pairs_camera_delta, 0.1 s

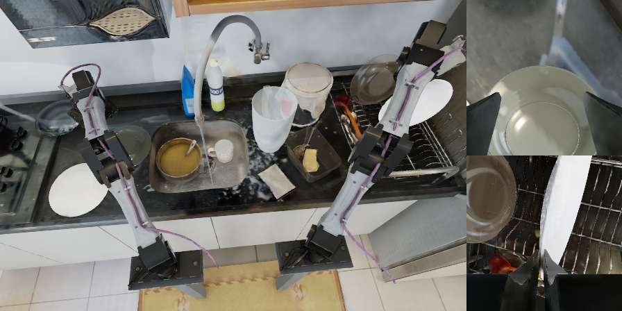R 544 -212 850, 62 3 78, 34 89 -30, 4. L -514 -127 1046, -49 12 86, 57 -71 42, 87. Camera 1087, -3 -52 -85

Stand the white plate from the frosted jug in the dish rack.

R: position x=-5 y=+1 z=+2 rotation rx=-0.1 ry=-0.5 rz=-0.7 grip=-4 | L: position x=-12 y=+10 z=+28 rotation rx=-0.2 ry=-0.1 rz=-0.5
